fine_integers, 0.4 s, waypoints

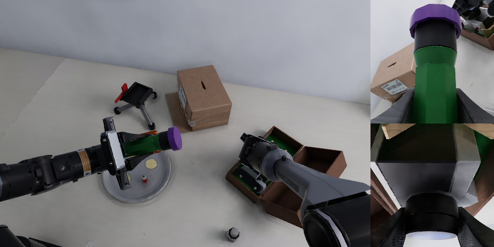R 411 -215 67, 53 -34 -78, 52 86 -2, 46. L 283 107 184, 70 -63 -34, -68 -42 -60, 36. Camera 1 -67 688, 58 15 -80, 25 -97 0
41068,-21508,6712,6585,23875,-2552,4611,28269,10733,18400,19256,-16718,17900,3603

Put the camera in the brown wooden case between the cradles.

40934,-21632,5762,6554,23921,-2586,32,28268,10731,18397,19257,-16713,17900,0
